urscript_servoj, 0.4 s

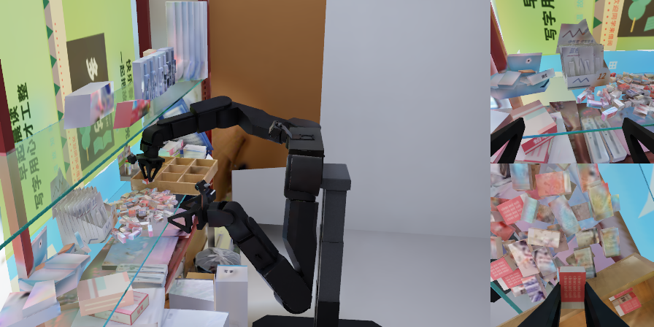R joints -99 24 109 -59 -99 21 70, 709 -147 77, 12 11 -99, 81 -58 3, 22. L joints 4 -20 17 136 33 -2 -58, 496 280 142, 98 -15 -9, -15 -99 0, 99. Torso joints 100. Base. Camera 166 1639 806, 8 -94 -34, -100 -9 0
servoj([-1.7228, 0.4256, 1.8974, -1.0349, -1.7303, 0.3719, 1.2299]) # right
rq_move(199) # right
servoj([0.0734, -0.3556, 0.3048, 2.3765, 0.5822, -0.0375, -1.0109]) # left
rq_move(2) # left
set_torso([0.100])
set_base([0.000, 0.000, 0.0000])

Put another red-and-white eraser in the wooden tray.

servoj([-1.7897, 0.5854, 1.9374, -1.4073, -1.8124, -0.4464, 1.2167]) # right
rq_move(209) # right
set_base([0.000, 0.000, -0.0007])
